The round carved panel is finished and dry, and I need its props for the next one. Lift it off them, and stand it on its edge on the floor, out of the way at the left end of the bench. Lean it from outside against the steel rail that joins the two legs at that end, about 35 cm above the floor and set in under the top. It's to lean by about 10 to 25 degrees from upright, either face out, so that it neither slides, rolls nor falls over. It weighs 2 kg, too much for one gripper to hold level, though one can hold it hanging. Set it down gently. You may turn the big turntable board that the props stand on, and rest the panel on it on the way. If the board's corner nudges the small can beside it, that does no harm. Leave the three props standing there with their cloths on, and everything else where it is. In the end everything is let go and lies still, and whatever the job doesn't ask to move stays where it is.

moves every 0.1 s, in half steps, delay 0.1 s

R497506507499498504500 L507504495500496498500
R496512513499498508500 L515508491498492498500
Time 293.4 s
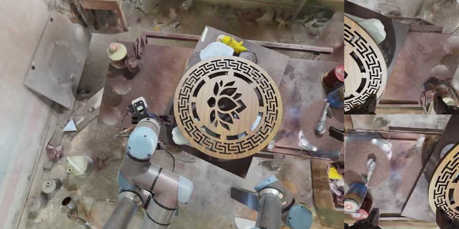C577 R665717289505587548400500510087 L483720306504587548400499509088

R489530530496494521500 L537522477495478495495
R484546546496490533500 L555534468492468491495
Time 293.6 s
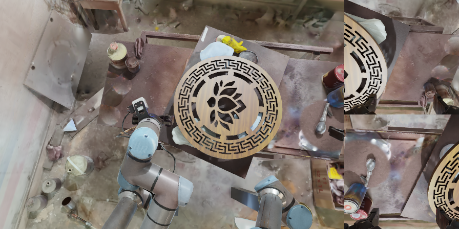C577 R665718289504588548400499509087 L484720305503588548400500507088

R476562561494484546491 L579548455494456487490
R473574574492482556491 L598558446493446485490
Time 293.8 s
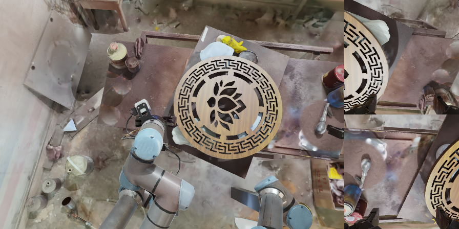C577 R664720292497588547401493508087 L487722303502588547400502501085

R470580581491480565486 L611566442497442484490
R468582585492480567486 L621570440499440482491
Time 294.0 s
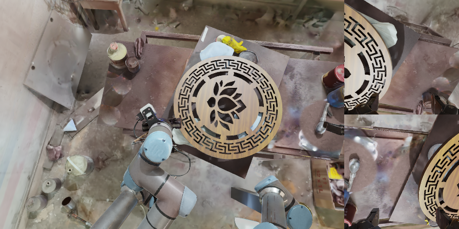C577 R662725296486588545402482504085 L493725300500589545401505490080

R468582585492480568487 L627574437503440483490
R468580583492482568490 L631576436507442482491
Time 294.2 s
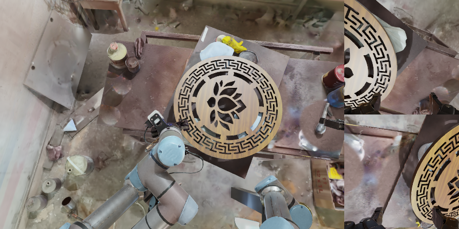C577 R660731302468585542406465499075 L502731296496590544404509474074

R470578583494484568488 L632578434511444482490
R470574581494486568490 L632580432515444481490
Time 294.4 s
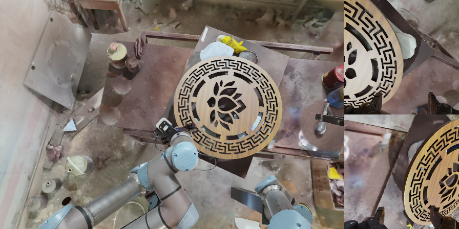C577 R659735306458581540411455497072 L508734293495589545407512466071

R471572578495488566489 L631582426519446480490
R473570578495488564491 L630582422523446480491
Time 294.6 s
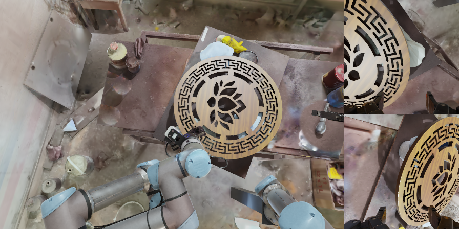C577 R656741312442573536420440495065 L518740288492588547414517453064

R475570576497490563489 L626582419529446479490
R475568576497492562491 L621582415533446478491
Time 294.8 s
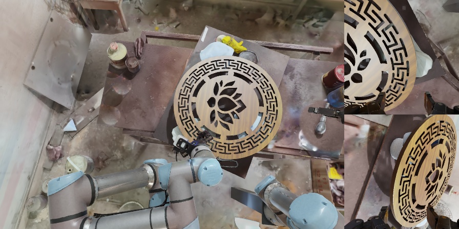C577 R655745316432565534429430494061 L526745283490586550420523444060

R476568573496494560488 L612582413541446477490
R476568573498496557490 L604582412544448474490
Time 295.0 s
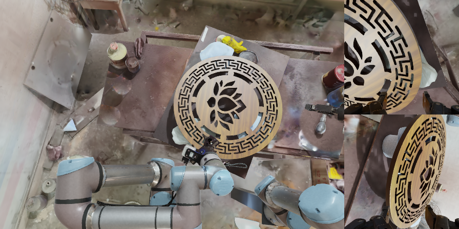C577 R653749321424556532439421493057 L533751278488583554428530437055

R476568571498498555490 L595578416552448470491
R476568569497500553492 L585576418557450467492
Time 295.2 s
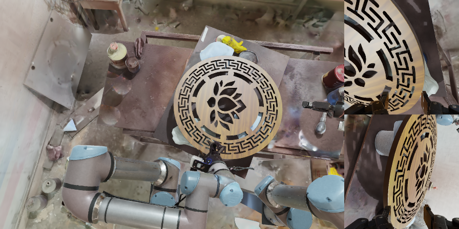C577 R652752324419549532447416493053 L538754274486580559435537434052

R475566565497500549495 L574572426564454462500
R475564563496502547500 L567570431570456459500
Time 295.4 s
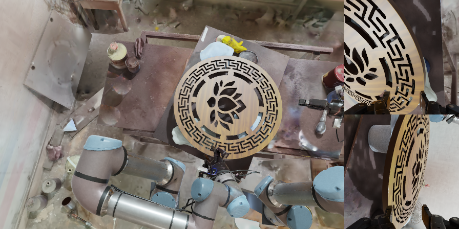C577 R650758329412537531459409493048 L545760268483572568448552432047

R472562560496502543500 L557564441577462456500
R472560558495504541500 L550560448581466453500
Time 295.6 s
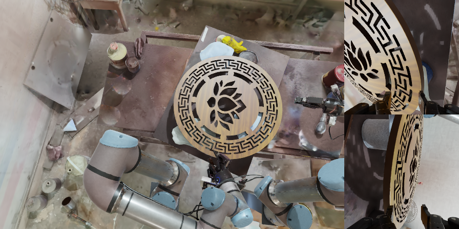C577 R649761333409529531468405494046 L549765264482562576459566437046

R469556554494504538500 L540556462584472448500
R466554551494504536500 L536552471586478448500
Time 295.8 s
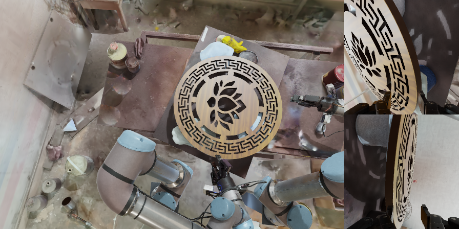C577 R647764335408523531474403495046 L551767261481553583467576444046

R465548545493504532500 L528546485586486448500
R467544540493504528500 L523542494583492451500
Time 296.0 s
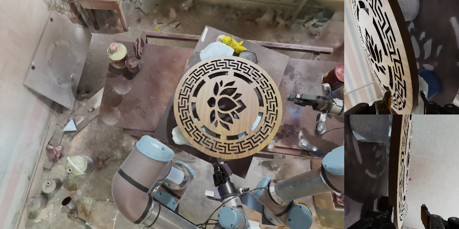C577 R645767338407516532482402496046 L553771260481539590479588457046

R469536534494504523500 L517536503574498456500
R473528529495504519500 L512530508564502462500
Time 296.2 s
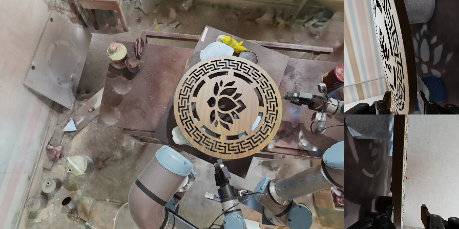C577 R643771341406510532489401498046 L555774259482521596492597477046

R478520522496502513500 L508522511550504473500
R483514517497502509500 L504516509537504479500
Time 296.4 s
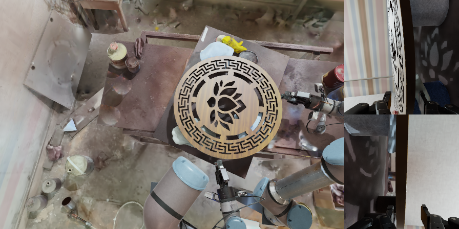C577 R641772343406506533493400499046 L555776260484510598499600490046

R490508510 L503510508524504488500
R493506507 L501506504513502494500
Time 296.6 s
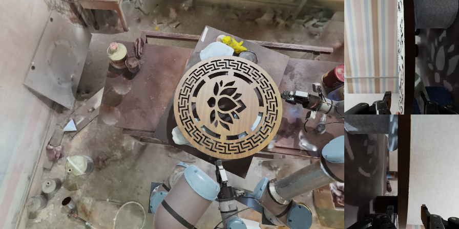C577 R640773344406505533495400500046 L556777260485503599503600497046

R497502505 L500504502508502497500
hold
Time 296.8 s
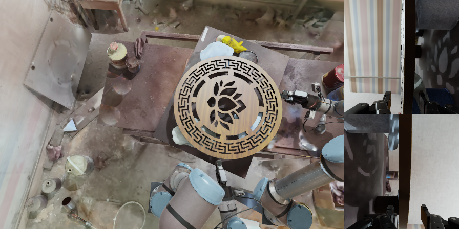C577 R640773344406505533495400500046 L556777260485501599504600499046

hold
hold
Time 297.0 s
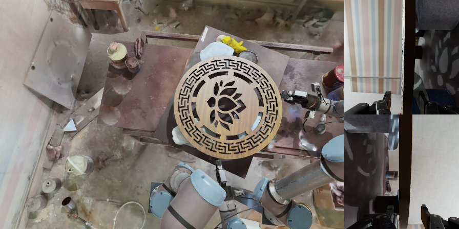C577 R640773344406505533495400500046 L556777261486500599504600500046

hold
hold
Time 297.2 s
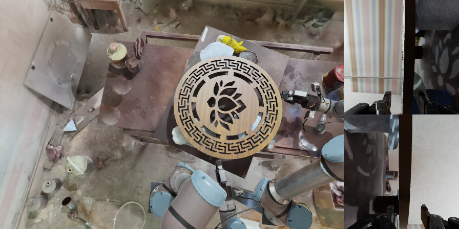C577 R640773344406505533495400500046 L556777261486500599505600501046

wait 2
R487502506 L502500512
R472504513 L503502526
R448508526500498500500 L503504548
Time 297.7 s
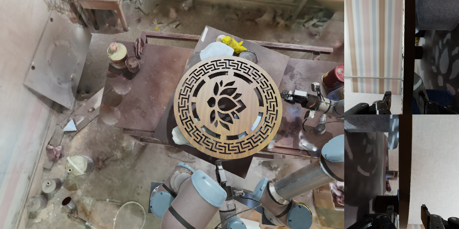C577 R639773345406505533495400500046 L556777261486500599504600501046

R427510537500496500500 L504506568
R423512538500496500490 L502506571498498498490
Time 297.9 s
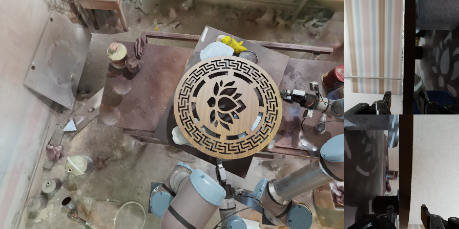C577 R636774347406505533495400500046 L556777264486500599504600501046

R427510537500496500490 L502506569500498498490
R448506528500496500485 L501504549500500500485
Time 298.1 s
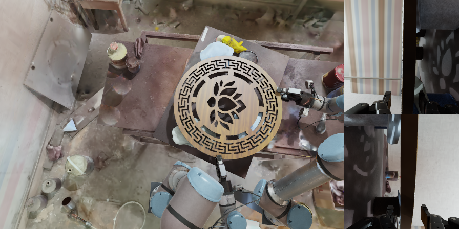C577 R632774348405505532495400500046 L556778268486500599504600500046

R466504516500498500485 L502502532500500500485
R481500509500498500485 L501500518500500500488
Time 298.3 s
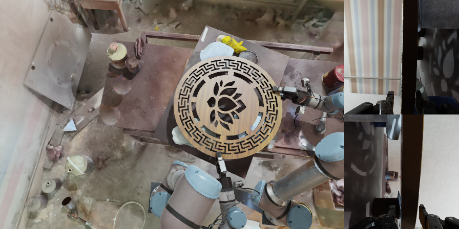C577 R628775350405505532495400500038 L556778271486500599504600500037

R491500504500500500489 L499500508500500500489
R496498503500500500488 L499498504500500500489
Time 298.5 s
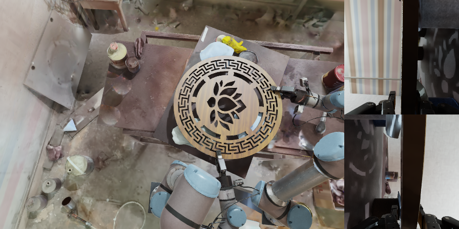C577 R627775351405505531495400500031 L556778272486500599504600500031

R498498500500500500490 L498498502500500500490
R500498500500500500473 L498498502500500500474
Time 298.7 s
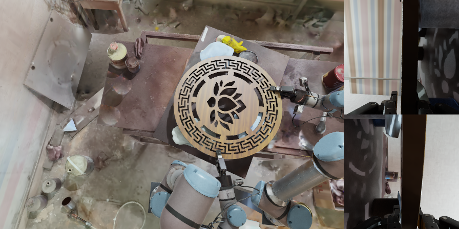C577 R626775351405504531495400500025 L556778273486500599504600500026

R500496500500500500475 L500496502500500500475
R500496500500500500478 L500496500500500500478
